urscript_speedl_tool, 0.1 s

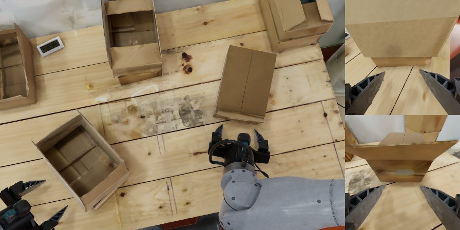R 164 1044 219, 12 63 77, 99 0 -16, 78. L -282 1026 55, 54 65 53, 70 1 -72, 78. Camera 1071, 0 97 24, 100 0 0

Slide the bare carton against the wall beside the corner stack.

speedl(in_tool([0.061, 0.004, 0.063, 0.00, 0.03, 0.01]), a=5) # right
rq_move(0) # right
speedl(in_tool([0.000, 0.000, 0.000, 0.00, 0.00, 0.00]), a=5) # left
rq_move(0) # left
